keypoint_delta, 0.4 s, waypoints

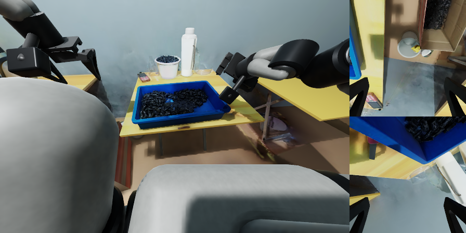R 211 170 380, -1 63 78, -86 -40 31, 89. L -280 127 285, -2 98 18, -96 3 -29, 89. Base. Camera 806, 0 71 70, 100 0 0

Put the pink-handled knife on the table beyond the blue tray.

R500500500 L500500500505500501496500499 B520498494
